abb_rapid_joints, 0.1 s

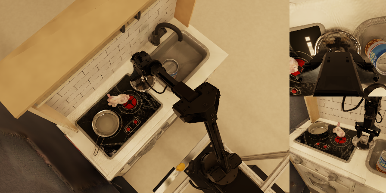R joints -8 38 -5 2 57 -2, 399 -57 28, 2 -1 -100, -14 -99 1, 39. Camera 151 157 836, 22 -20 -96, -70 -71 -1
MoveAbsJ [-8.1,38.3,-5.0,1.7,56.5,-1.7], vmax, fine, tool0;
g_MoveTo 38.9;

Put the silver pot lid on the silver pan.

MoveAbsJ [-7.7,39.7,-4.9,1.5,56.5,-1.6], vmax, fine, tool0;
